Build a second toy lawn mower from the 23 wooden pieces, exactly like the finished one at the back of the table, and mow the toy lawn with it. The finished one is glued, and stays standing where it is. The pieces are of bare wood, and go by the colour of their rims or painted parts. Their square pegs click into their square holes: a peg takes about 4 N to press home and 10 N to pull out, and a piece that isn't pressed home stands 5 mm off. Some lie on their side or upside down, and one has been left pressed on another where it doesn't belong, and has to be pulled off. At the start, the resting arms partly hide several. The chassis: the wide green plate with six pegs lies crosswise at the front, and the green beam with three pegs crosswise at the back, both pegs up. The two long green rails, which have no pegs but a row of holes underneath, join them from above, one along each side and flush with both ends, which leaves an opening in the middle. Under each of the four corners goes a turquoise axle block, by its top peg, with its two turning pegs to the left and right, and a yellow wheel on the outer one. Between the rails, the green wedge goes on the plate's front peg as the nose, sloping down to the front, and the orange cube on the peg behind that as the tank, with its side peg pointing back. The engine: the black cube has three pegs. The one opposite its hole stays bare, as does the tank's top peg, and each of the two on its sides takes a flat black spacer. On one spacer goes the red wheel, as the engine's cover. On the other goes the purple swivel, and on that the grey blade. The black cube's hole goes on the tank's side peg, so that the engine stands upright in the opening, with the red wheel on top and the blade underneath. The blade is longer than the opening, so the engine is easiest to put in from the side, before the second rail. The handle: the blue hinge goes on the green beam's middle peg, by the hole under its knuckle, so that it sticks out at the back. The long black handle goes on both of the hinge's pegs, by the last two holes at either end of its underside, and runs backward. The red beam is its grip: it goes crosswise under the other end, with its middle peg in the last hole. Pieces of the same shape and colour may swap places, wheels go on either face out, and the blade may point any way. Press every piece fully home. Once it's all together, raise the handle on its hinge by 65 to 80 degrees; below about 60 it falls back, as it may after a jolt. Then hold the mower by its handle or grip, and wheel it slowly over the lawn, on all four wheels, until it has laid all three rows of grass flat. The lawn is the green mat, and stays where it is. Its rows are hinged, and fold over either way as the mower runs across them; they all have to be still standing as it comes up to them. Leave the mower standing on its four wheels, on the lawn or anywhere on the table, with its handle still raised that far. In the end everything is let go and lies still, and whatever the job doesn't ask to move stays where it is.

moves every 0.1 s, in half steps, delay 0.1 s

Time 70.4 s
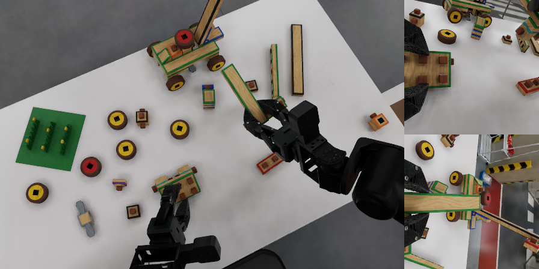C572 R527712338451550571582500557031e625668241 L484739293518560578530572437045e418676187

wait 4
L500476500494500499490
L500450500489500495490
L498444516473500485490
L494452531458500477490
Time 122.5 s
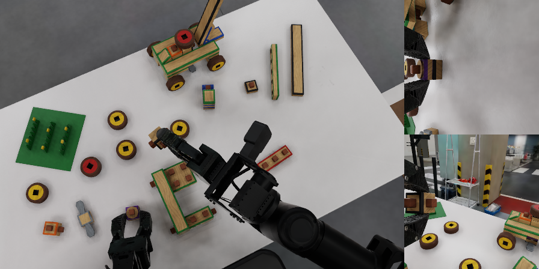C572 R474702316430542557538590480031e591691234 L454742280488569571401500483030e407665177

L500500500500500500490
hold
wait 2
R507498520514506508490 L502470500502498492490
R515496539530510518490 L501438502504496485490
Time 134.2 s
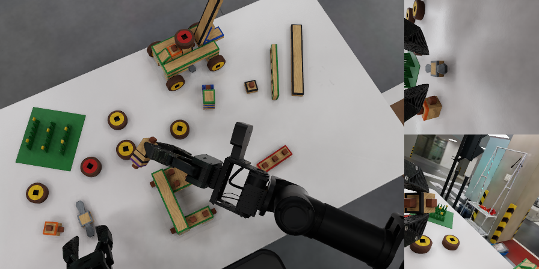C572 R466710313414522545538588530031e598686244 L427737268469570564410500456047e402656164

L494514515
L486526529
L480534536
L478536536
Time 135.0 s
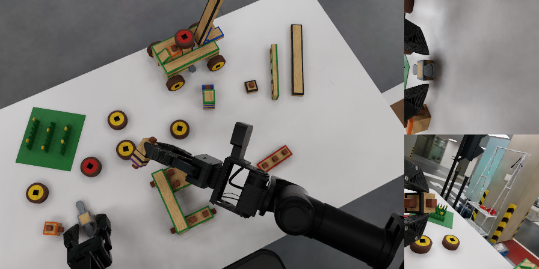C572 R466710313414522545538588530031e598686244 L424746277469571564410500456047e404661169

L499500504500500498460
L498500501500500498460
L498500501500500500461
L496500499498500500470
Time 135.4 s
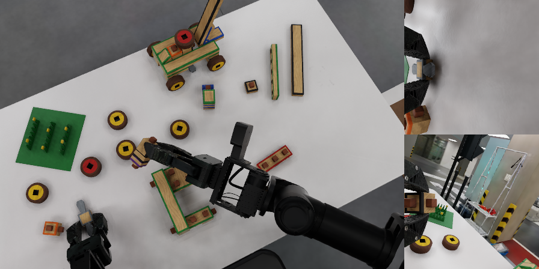C572 R466710313414522545538588530031e598686244 L424746277470570564410500457031e404662170

L496500499498500500470
L498500500500500500470
hold
hold
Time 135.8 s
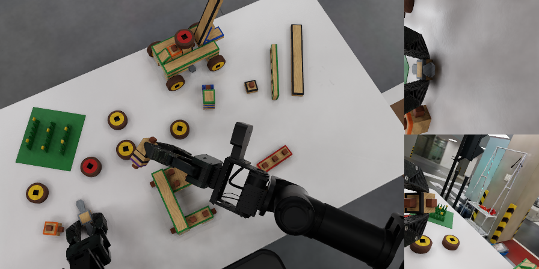C572 R466710313414522545538588530031e598686244 L424746277470571564410500457031e404661170

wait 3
L502472499498496491490
L502442500496490483490
L507430512495478462490
L518440519494468443490
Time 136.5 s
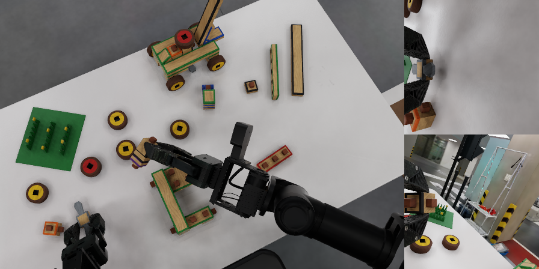C572 R466710313414522545538588530031e598686244 L425740276477578558415512449031e402658169

L520452526492464434490
L522462526491462430490
L518470527491460430490
L519476523491460432490
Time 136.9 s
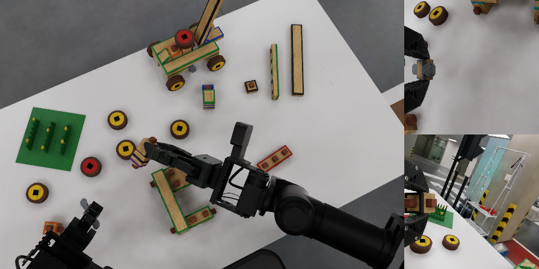C572 R466710313414522545538588530031e598686244 L432733279506587548448544427031e400655170

L521484524489460431490
L528490522487460429490
L528492522487460429490
L528494522487460429490
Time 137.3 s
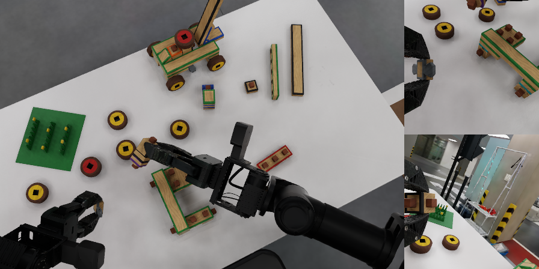C572 R466710313414522545538588530031e598686244 L437730283537580547497551414031e402657170

L529494522488460427490e525542498
L530494520488460427490e530548495
L533492523488460427490
L535490525488460427490
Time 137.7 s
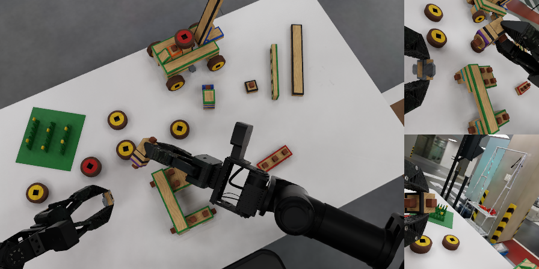C572 R466710313414522545538588530031e598686244 L444727288560557555546532417031e407665170

L538486528487462431490
L540484531486464432490
L541474540492476450490
L543474542494484467490
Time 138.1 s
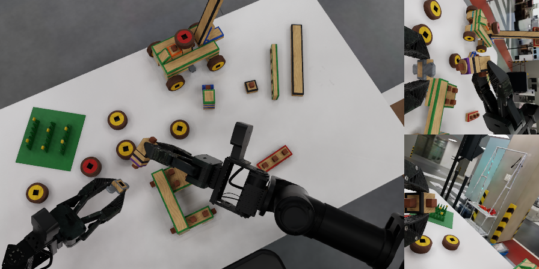C572 R466710313414522545538588530031e598686244 L452723294566533567572498430031e412672170

L526476529498492483490
L514486512
L501496504
L503496503
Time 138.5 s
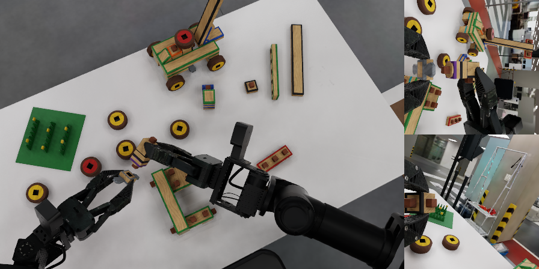C572 R466710313414522545538588530031e598686244 L454721298566529569574492433031e415675171

L504496501
L504496501
L504496501
L504498501
L502498500
hold
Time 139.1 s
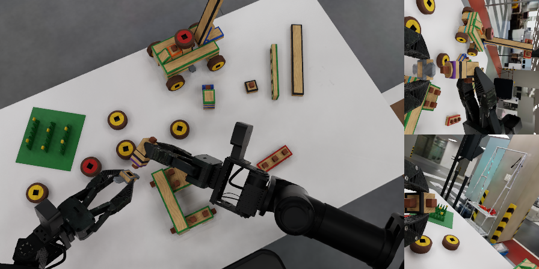C572 R466710313414522545538588530031e598686244 L455721298566529569574492433031e415675172

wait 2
L506494508
L514488516498498501490
L514488516
L514490510
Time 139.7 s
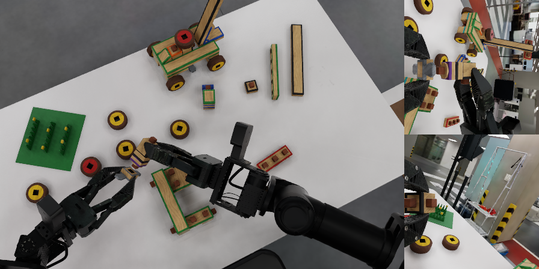C572 R466710313414522545538588530031e598686244 L457719300565530569574492433031e415675173

L507498506
L503500503
hold
hold
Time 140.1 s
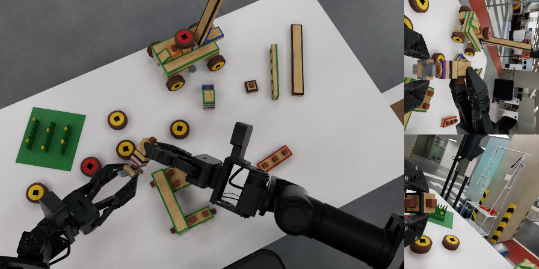C572 R466710313414522545538588530031e598686244 L458718301565530569574492434031e415675173

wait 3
L500502502
L501500504
L503498505
L505496505502500500490
L505496505
L505496505
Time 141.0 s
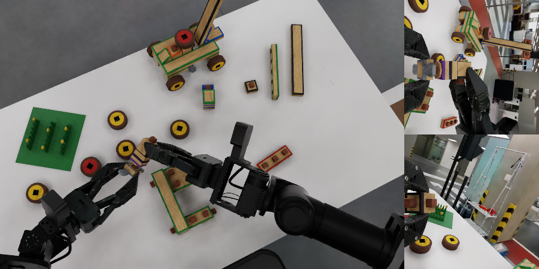C572 R466710313414522546538588530031e598686244 L458718302565530570574492434031e415675174

L505494505502502499490
L504494507
L504494507
L504492509502502500490
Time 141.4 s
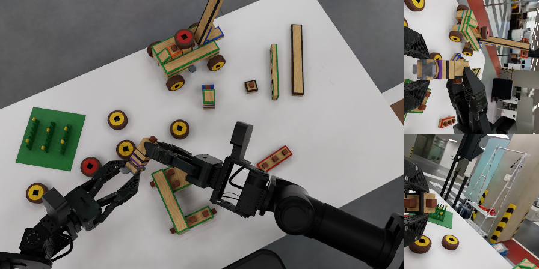C572 R466710314414522546538588530031e598686244 L459717303566529569574492433031e416676175

R499502496 L506490510
R499502496 L506486510504502499490
R497502495 L506486510
R497502495 L505484512
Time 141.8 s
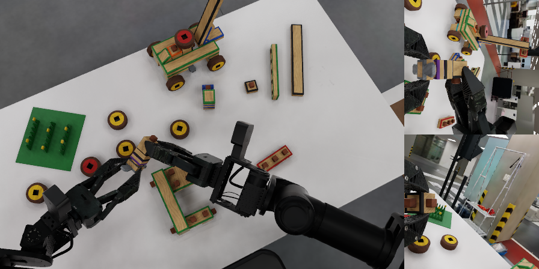C572 R466710314414521546538588530031e598686245 L460717304567528569573493432031e416676176

R499502496 L505484512
R498502493 L507482512
R498504493 L509480513
R496504491 L511480515
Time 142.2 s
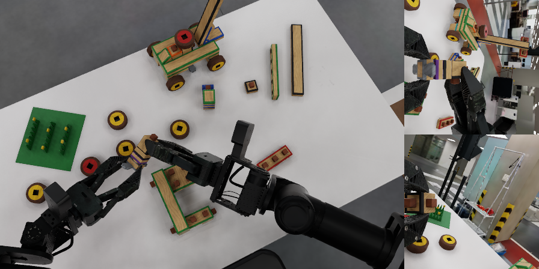C572 R466709315414521547538588530031e598686245 L460716305567529569573492432031e416676177

R497504489 L513478516
R495506486 L514478516
R494506484 L500500500500500500490
R492506482 L500500500
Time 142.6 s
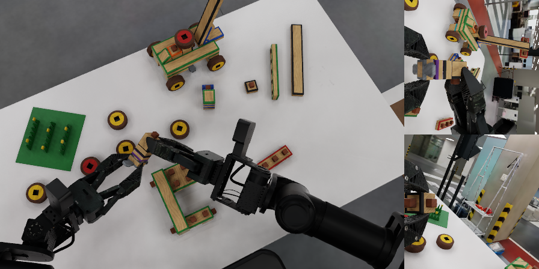C572 R467709316415521548538588530031e598686245 L460716306566530569573492432031e416676178

R492508482 L500498500
R492506483 L500496500
R492504483 L499494498
R492504483 L499494498
R493504486 L499498496
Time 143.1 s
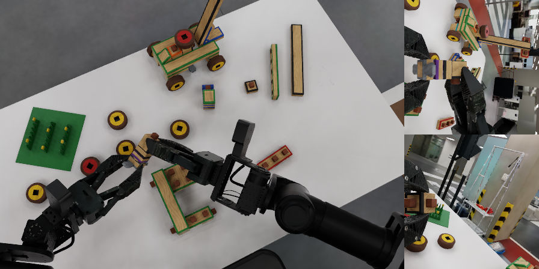C572 R467710315414522547538587530031e598686245 L460717305567530568573492432031e416676178

R493502486 L498500493500498500490
R495502488 L496504491
R496502491 L494506490498498500490
R496500493 L495508488498498501490
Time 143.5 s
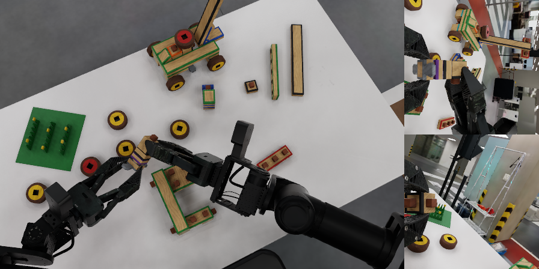C572 R466710314414522546538587530031e598686245 L460717304566530569574491433031e416675176

R497500495 L494506492
L497504495
L497504497
L497504497
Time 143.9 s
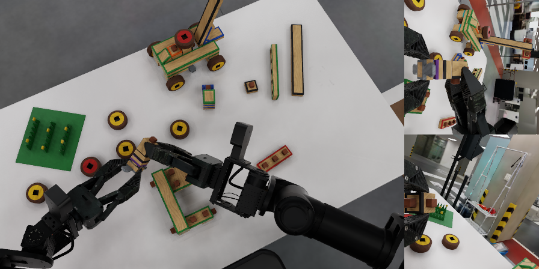C572 R466711313414522546538588530031e598686244 L459717303565531569574492433031e415675175

L499504498
L497504497
L496504499
L498502500
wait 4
L498502500498498500517
L498502500498498500517
L498502500500500500515
R505506503 L502494500502502499507
R505506503 L494492492
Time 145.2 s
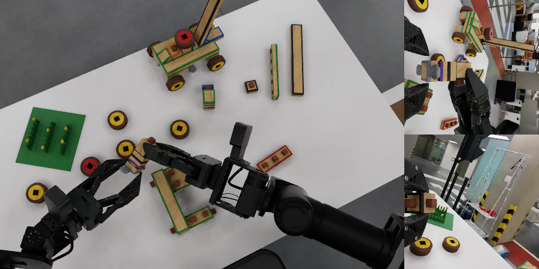C572 R465710313413521545537588530031e598686244 L459719303565532569575491434046e415675174

R503504503 L486488484
R503504503 L468482465
L457476450
L470484465
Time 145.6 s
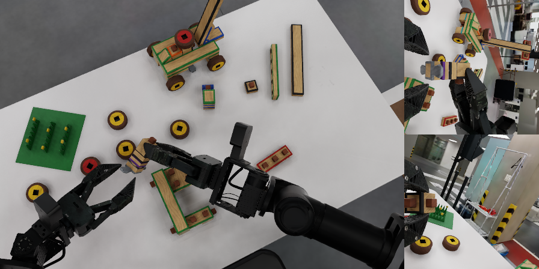C572 R466710313414522545538588530031e598686244 L453715297565531569575491434046e413672171

L491494487
L506498500
L504498499
L504498499
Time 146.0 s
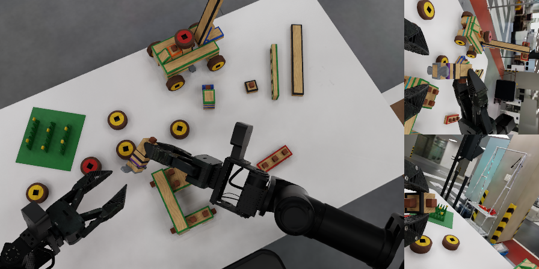C572 R466710313414522545538588530031e598686244 L452715295565531569574491434046e410669169

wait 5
L475508485494512517500
L452518471489522534500
L419518469487532552500
L419520463481538559500
R480482474515484491490 L408518464481540565500
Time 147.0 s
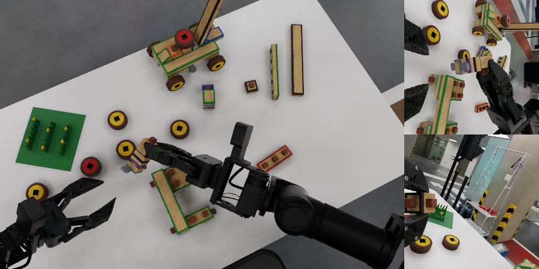C572 R466710313414522545538588530031e598685246 L440720287565559549558504419046e405662172

R459466450531470485490 L407518462481544567500
R439456424546458481490 L407520460480546569500
R431464406552452474490 L405520459480544569500
R438486404558452467490 L412518459479544565500
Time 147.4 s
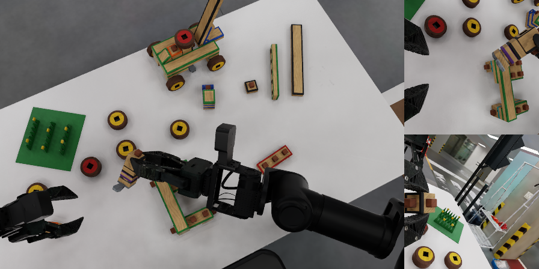C572 R456706299407525528537569562031e597682254 L422726278538591519524511403046e400654180

R448500414564454467490 L419518461480542561500
R466528438565458463490 L430518468485536552500
R479540462566462459490 L438516470487532544500
R494548499568472460490 L465508483492516523500
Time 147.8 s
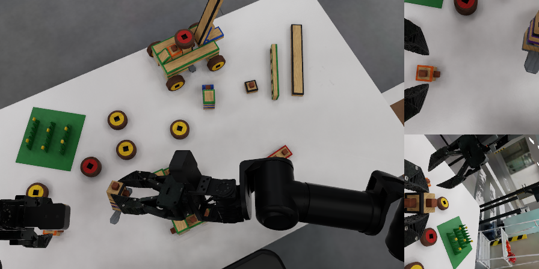C572 R450712286410542515526523594031e592678266 L406730270502600501494501400046e399650184

R501546521568478462490e462478544 L491500496499504506500
R498552522558486467490e460490527 L498498501
R493548513548490473490 L498498501
R494532500526494486490 L496498501
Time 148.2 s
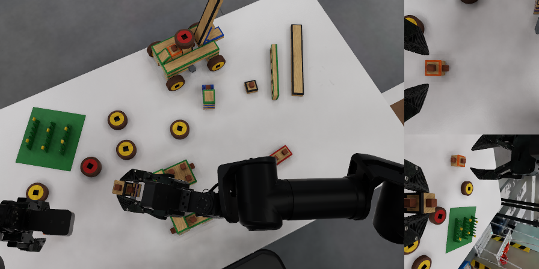C572 R450723291420554527516476596031e586674273 L406730269500600500492500400046e399650185

R495508497507498496490 L495498503
R498498501 L496498501
R496496501 L496498501
R496494501
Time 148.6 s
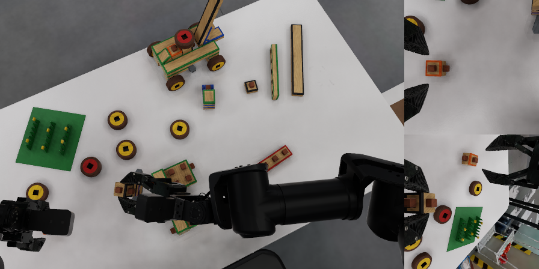C572 R450724291421555528514473595031e583674274 L405730269500600500492500400046e399650185

R498496501
hold
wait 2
L500520502
L497540503500502500500
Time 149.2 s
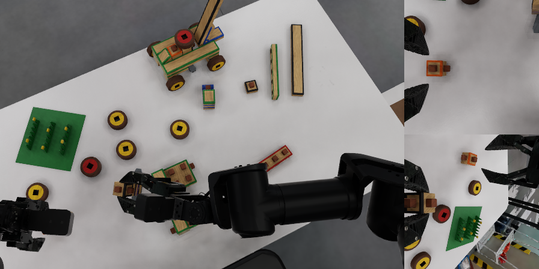C572 R450724291421555528515473595031e583674274 L404731270499600501492501400046e399651185

L502556499
L505560495
L505546495
L505532495
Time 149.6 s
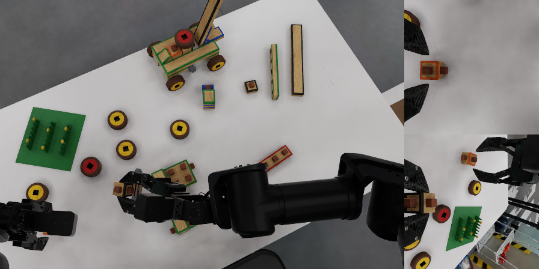C572 R450724291421555528515473595031e583674274 L404741270500600501491501400046e400653186

L504516499
L506512500
L506506500500502500460
L504504499498502500460
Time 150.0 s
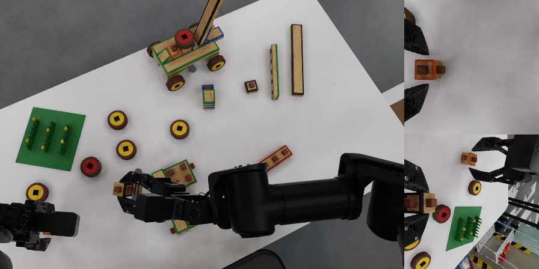C572 R450724291421555528515473595031e583674274 L404742270499600501491501400039e401654187

L505504497498500500462
L504504499500500500470
L504502499500500500470
L505502497498500500470
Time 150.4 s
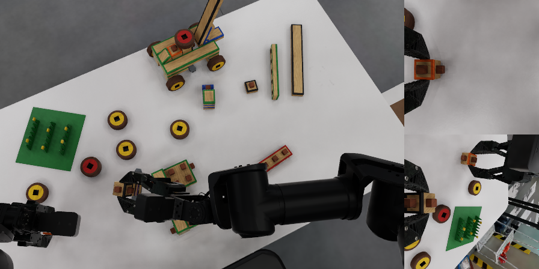C572 R450724291421555528515473595031e583674274 L404742270499600501491501400031e401654187

L503502497
L502502499
hold
hold
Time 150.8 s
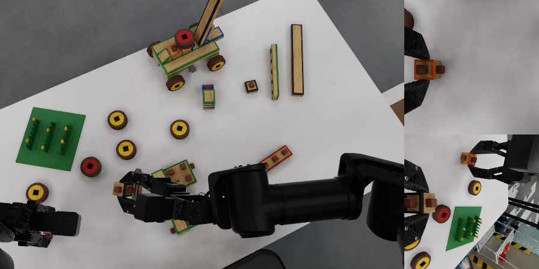C572 R450724291421555528515473595031e583673274 L404742270499600500491500400031e401654187

R501504494502490499490 L504472501502500499490
R503508486503480495490 L504442501503500497490
R509512488506476493490 L524434527514498485490
R509510490506476493490 L546442555523494475490
R509510498503486495490 L568476571529492468490
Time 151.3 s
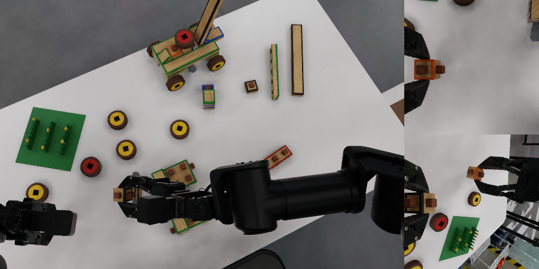C572 R450725287419557516498470596031e584671277 L411733274510599508493509401031e400653185

R505504505 L579504580530492464490
R503504503 L589508564524494469490
L588496550521494474490
L582482525515498483490
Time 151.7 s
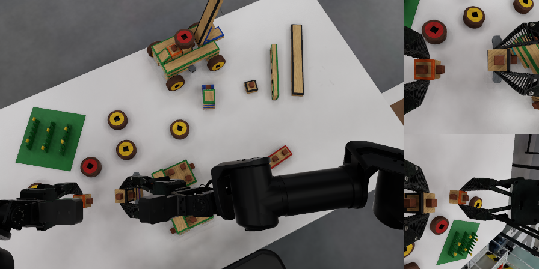C572 R451725287420558515496470595031e584669278 L428733288531591527502528404031e402656186

L575478507506498491490
L543482503
L516490502
L497494503
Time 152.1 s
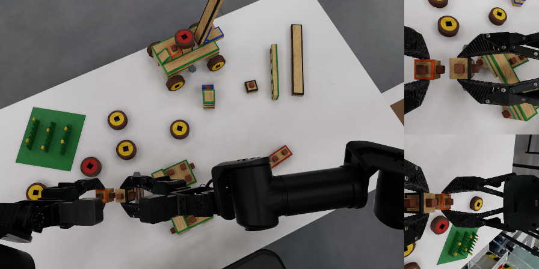C572 R451725288420558515496470595031e584669278 L438731288534589530504530405031e403658185

L497496503
L497496503
L497496503
L498496501
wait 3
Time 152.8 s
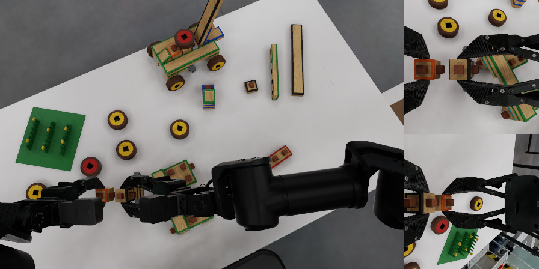C572 R451725288420558515496470595031e584669278 L437730288534589530504531405031e403658185

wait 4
L506496500
L513494499502500500490
L515494500
L513496497
L509498498
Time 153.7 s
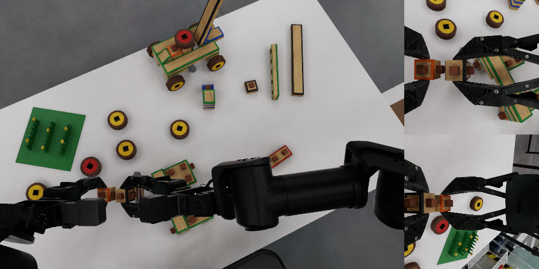C572 R451725288420558515496470595031e584669278 L440728288534589531505532405031e403658184

L505500497
hold
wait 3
L500502498500500498490
L504500499499502496490
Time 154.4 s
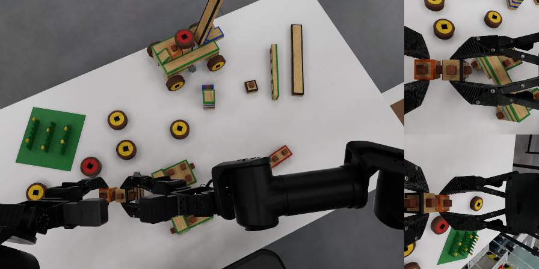C572 R451726288420558515496470595031e584669278 L440728288534589531504532405031e403658184

L506500500
L508498502
L512494503
L512494501502500500490
